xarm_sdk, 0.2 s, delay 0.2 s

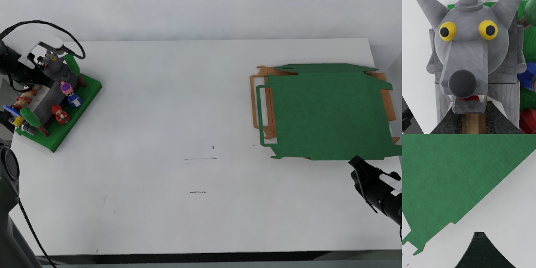R 226 -298 176, 64 11 -76, -53 -66 -53, 0. L 484 399 127, 30 -3 -95, -45 -89 -11, 18. Camera 4 -3 850, 42 1 -91, 0 -100 -1
right.set_servo_cartesian([226.3, -298.2, 176.3, -145.2, -21.4, -52.7])
right.set_gripper_position(0)
left.set_servo_cartesian([483.9, 398.9, 126.9, -173.3, -16.0, -28.7])
left.set_gripper_position(166)

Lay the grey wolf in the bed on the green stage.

left.set_servo_cartesian([483.4, 397.2, 133.4, -172.5, -16.8, -28.7])
left.set_gripper_position(0)
